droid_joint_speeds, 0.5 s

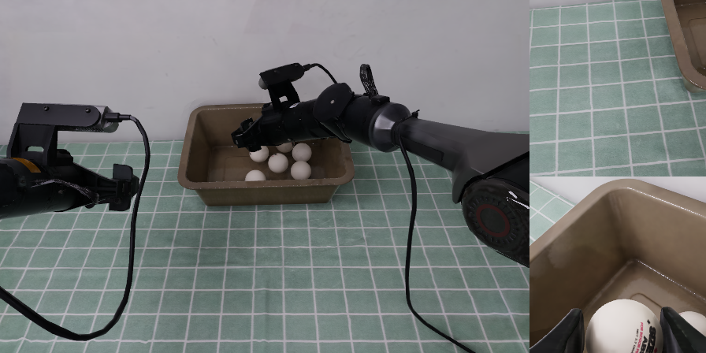R joints 28 137 -111 49 23 -47, 538 61 119, 52 62 -59, 66 -73 -18, 38. L joints -4 75 -43 -12 18 11, 355 258 191, 70 -8 -71, -11 -99 1, 99. Camera 10 22 557, 69 2 -72, 0 -100 -3

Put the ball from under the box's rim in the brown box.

[0.09, 0.39, -0.38, -0.23, -0.09, 0.36, 0.67, 0.00, 0.00, 0.00, 0.00, 0.00, 0.00, 0.00]
